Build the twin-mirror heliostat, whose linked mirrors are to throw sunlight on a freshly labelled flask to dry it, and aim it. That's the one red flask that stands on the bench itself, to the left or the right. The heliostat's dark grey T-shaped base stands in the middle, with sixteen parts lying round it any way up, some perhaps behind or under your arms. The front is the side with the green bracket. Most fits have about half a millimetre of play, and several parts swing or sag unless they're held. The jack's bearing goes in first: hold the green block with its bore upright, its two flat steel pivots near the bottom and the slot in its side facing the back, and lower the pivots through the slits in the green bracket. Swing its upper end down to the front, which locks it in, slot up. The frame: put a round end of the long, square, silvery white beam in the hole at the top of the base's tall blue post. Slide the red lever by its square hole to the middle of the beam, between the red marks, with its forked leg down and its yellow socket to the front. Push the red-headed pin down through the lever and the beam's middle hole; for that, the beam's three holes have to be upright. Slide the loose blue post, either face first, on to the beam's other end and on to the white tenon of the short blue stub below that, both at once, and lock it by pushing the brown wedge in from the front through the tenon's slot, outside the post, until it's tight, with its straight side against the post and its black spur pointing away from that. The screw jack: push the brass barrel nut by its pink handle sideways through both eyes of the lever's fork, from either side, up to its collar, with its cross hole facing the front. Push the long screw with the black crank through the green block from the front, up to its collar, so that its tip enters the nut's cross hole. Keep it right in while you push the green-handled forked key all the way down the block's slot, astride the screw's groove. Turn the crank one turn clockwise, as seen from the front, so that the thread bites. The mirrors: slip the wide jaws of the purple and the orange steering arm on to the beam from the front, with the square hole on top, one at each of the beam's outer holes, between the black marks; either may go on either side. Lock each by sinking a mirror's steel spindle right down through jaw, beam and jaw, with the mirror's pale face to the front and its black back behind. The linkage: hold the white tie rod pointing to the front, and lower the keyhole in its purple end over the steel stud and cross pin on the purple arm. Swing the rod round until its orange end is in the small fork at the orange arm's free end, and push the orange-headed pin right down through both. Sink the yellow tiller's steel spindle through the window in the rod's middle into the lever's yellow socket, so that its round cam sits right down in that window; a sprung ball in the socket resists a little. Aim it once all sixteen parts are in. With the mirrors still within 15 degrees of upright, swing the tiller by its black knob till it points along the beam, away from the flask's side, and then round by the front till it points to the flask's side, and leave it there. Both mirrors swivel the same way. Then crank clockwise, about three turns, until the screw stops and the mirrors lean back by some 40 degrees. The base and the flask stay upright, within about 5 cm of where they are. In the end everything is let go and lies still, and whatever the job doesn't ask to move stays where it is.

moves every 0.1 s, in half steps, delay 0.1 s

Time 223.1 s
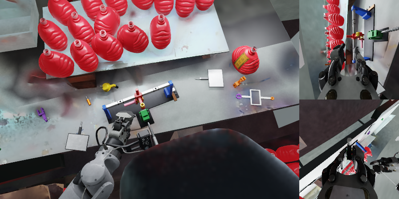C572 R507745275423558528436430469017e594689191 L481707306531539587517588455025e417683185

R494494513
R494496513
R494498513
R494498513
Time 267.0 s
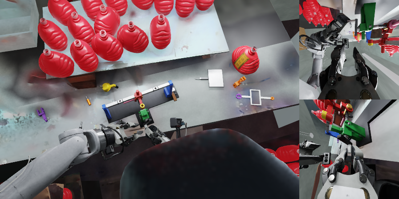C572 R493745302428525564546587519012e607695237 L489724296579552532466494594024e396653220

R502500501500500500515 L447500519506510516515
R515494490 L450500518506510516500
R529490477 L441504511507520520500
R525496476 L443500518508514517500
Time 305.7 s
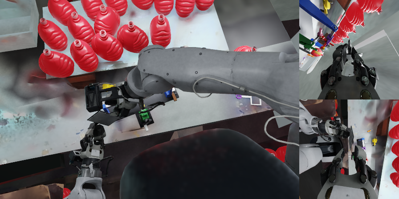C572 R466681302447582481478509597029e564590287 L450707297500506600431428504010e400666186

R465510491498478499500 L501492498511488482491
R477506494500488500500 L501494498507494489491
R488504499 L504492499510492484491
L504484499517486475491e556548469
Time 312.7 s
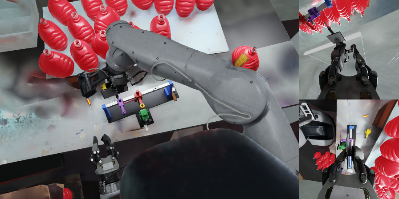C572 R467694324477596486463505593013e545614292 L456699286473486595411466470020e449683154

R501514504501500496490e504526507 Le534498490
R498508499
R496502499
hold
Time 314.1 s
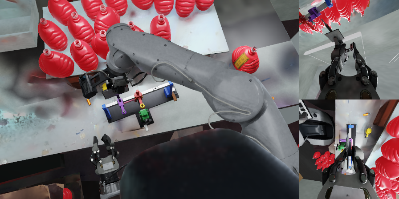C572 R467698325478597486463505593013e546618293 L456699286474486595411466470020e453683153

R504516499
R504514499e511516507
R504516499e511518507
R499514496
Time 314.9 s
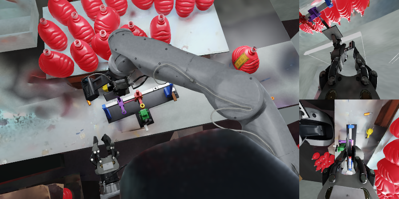C572 R467703325478596486463505593013e547622294 L456699286474486595411466470020e453683153

R501514498
R501516498
R501516498e505518503
R503514497e505518503
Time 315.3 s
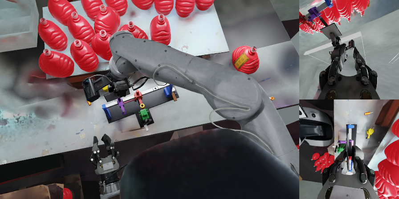C572 R467705324478597486463505593013e547624295 L456699286474486595411466470020e453683153

R501514496
R503512497
R501506498
R499500502
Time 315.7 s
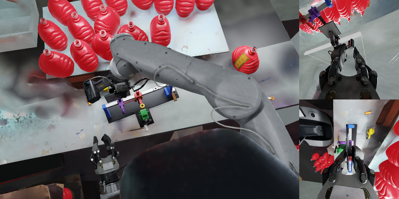C572 R468707324478596486464505593013e548626295 L456699286474486595411466470020e453683153

hold
hold
hold
hold
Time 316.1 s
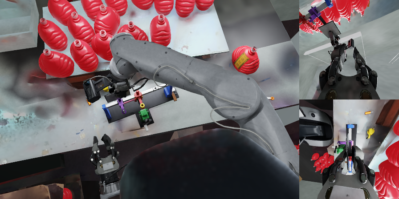C572 R468707325478596486464505593013e547626295 L456699286474486595411466470020e453683153

R501502498500500500514
R501502498500500500514
R501500498500500500512
hold
hold
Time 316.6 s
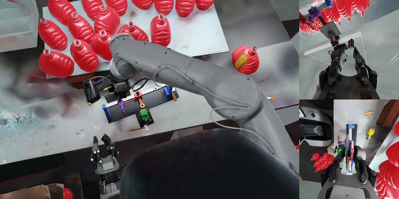C572 R467707324478596486463505593026e547626295 L456699286474486595411466470020e453683153

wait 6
R507474506
R514448510
R534452513505516503512
R551472509509530504512
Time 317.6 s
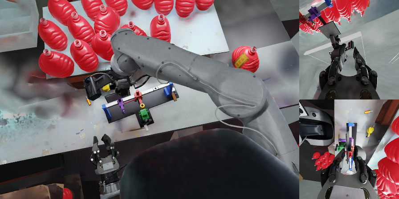C572 R470702325477597487466504594028e551622296 L456699286474486595411466470020e453683153

R567496503508534502508
R567510503508534502500e593492516
R566518501507534504500e588504511
R561518497507536506500
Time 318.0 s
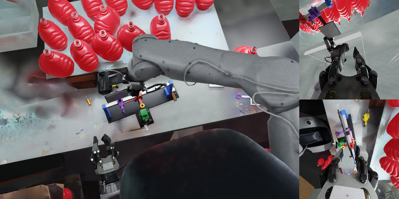C572 R481701328473596501491497600038e568617299 L456699286474486595411466470020e453683153

R563518498507536504500
R564518500508536502500
R564518500508536502500
R562518500507534504500
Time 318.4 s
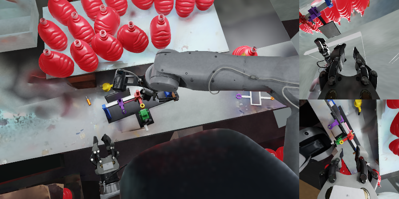C572 R493705328473595515519490598038e582617299 L456699286474486595411466470020e453683153

R562518500509536504500e559520495
R564518500510536503500e555524494
R559522495505536503500
R558522499507536504500
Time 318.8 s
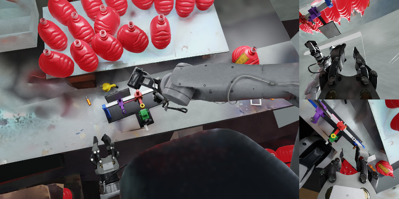C572 R506708330476593529545484588038e593619298 L456699286474486595411466470020e453683153

R560526499507536504500
R561528497505536503500
R562528500505536503500
R562528500505536503500
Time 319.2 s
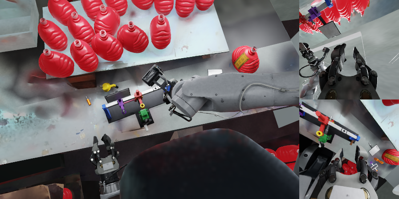C572 R518712331483589541567480571038e600623296 L456699286474486595411466470020e453683153

R560530501505536503500
R560530501505538503500
R557530503507538504500
R557530505508536502500
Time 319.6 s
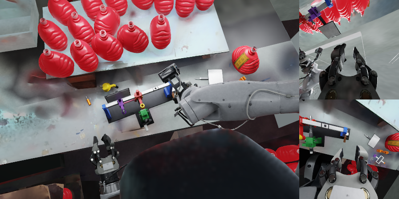C572 R529717332492587549584480550038e605627295 L456699286474486595411466470020e453683153

R573522521515542498500e431404511
R589522532517550498500e448438507
R593526531517550498500e467476506
R584528526515548498500
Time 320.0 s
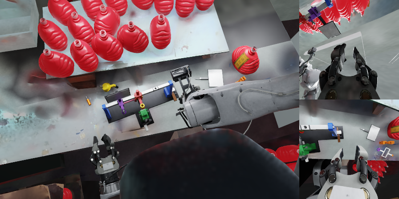C572 R540722334502584554595481525038e598617296 L456699286474486595411466470020e453683153

R565530519511540499500
R555534512507536504500
R557536513507538504500
R559536513507538504500e495526505
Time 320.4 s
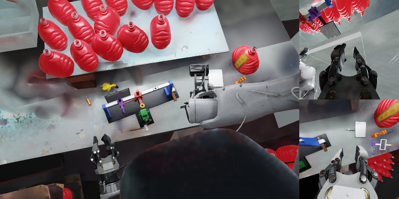C572 R554727339519579559598480495038e598622297 L456699286474486595411466470020e453683153

R556538515507538504500e481514508
R555532521510536503500
R553534520510538503500
R556538517507538504500e482522506
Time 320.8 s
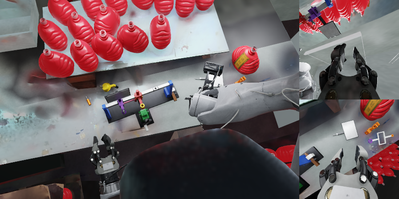C572 R565733343533576557593485467038e597627298 L456699286474486595411466470020e453683153

R555536519509538504500e480518505
R555532521510536503500
R553534518508536502500
R553536518508538502500
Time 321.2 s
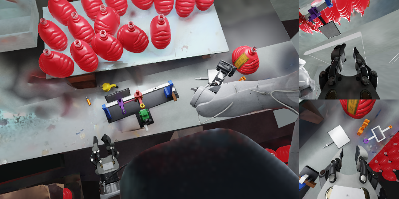C572 R577740347545573551581490442038e595632298 L456699286474486595411466470020e453683153

R530522512506522502500
R525520509505518503500
R528522510505524503500
R534522511506524502500
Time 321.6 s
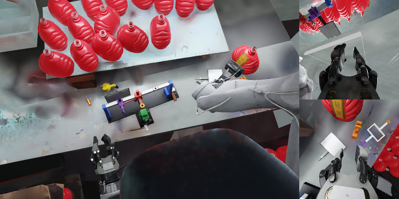C572 R585744350553572545569494427038e594636298 L456699286474486595411466470020e453683153

R517514507504512501500
R511514505503510503500
R513514506503512503500
R514514504501512502500
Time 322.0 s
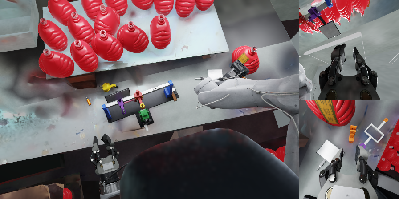C572 R590747351557571541560497420038e594640298 L456699286474486595411466470020e453683153

R510512503501510502500
R507510504502510501500
R507510504502510501500
R507510504503508503500
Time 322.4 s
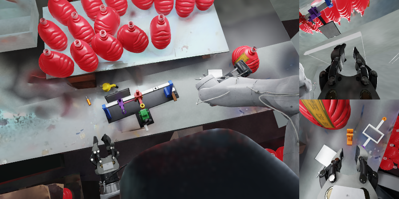C572 R593749352560571537554498416038e594642298 L456699286474486595411466470020e453683153

R506510502503506503500
R504508499
R501504498
hold
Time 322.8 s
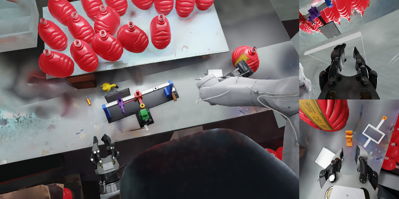C572 R594750353560571537552500414038e593643298 L456699286474486595411466470020e453683153

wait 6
R509510506
R516518510500502500500
R516516508
R511512505
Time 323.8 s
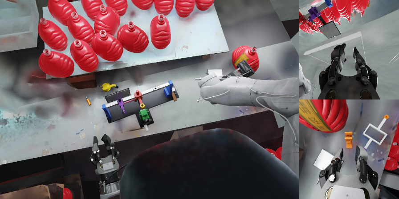C572 R596752354560571536550501414038e593645297 L456699286474486595411466470020e453683153

R509510504
R511510507
R511510507
R509510504
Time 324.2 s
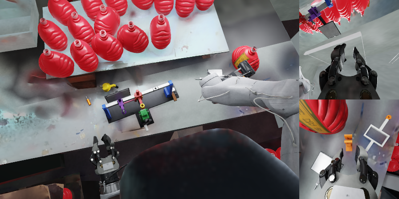C572 R598754355560571536550501413038e592646297 L456699286474486595411466470020e453683153

R509510504
R506506502499500498461
R502502501499500498461
R499502498498500499475
